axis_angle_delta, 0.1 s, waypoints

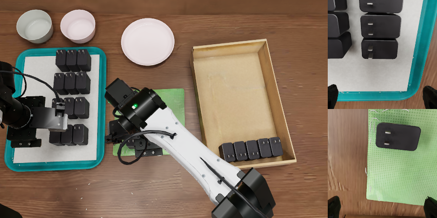R 290 42 134, -2 0 -100, 99 11 -2, 82. L 307 337 147, -2 1 -100, -100 -5 2, 83. Camera 149 2 877, 28 0 -96, 1 -100 1

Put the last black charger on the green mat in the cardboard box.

right position: 0.9 6.0 -2.0; rotation: 0.12 -0.35 -0.93 2.5; gripper: 8.3
left position: 0.0 0.0 0.0; rotation: -0.49 -0.84 0.25 0.4; gripper: 8.3
